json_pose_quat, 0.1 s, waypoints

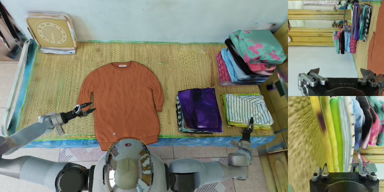R 360 -862 57, 88 -47 -8, 7 -4 100, 48. L 406 213 246, 40 -92 3, 1 -3 -100, 102. Camera 0 -9 1318, 40 -7 -91, -3 -100 6
{"right": {"position": [0.360, -0.862, 0.057], "rotation": [0.581, 0.630, 0.378, 0.351], "gripper": 0.048}, "left": {"position": [0.406, 0.213, 0.246], "rotation": [0.143, -0.143, 0.681, -0.704], "gripper": 0.102}}

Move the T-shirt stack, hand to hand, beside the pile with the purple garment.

{"right": {"position": [0.358, -0.865, 0.055], "rotation": [0.584, 0.625, 0.383, 0.349], "gripper": 0.003}, "left": {"rotation": [0.143, -0.142, 0.682, -0.703], "gripper": 0.103}}
